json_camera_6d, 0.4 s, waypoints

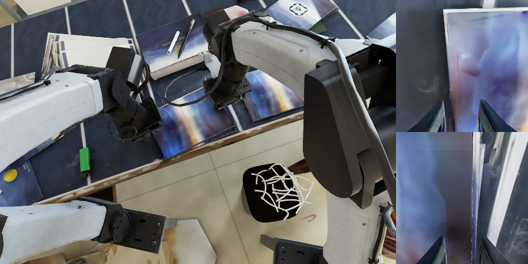R 64 -77 596, -7 37 93, 89 -39 22, 29. L -121 -6 577, 20 29 94, 88 -48 -4, 29. Camera 562, -9 -36 -93
{"right": {"position": [0.064, -0.077, 0.596], "rotation": [-0.440, -0.846, 0.302, 0.895, -0.386, 0.224], "gripper": 0.029}, "left": {"position": [-0.121, -0.006, 0.577], "rotation": [-0.437, -0.831, 0.345, 0.877, -0.478, -0.039], "gripper": 0.029}}

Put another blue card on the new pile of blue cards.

{"right": {"position": [0.061, -0.088, 0.587], "rotation": [-0.445, -0.858, 0.255, 0.893, -0.402, 0.204], "gripper": 0.030}, "left": {"position": [-0.121, -0.003, 0.574], "rotation": [-0.444, -0.827, 0.345, 0.876, -0.482, -0.026], "gripper": 0.029}}
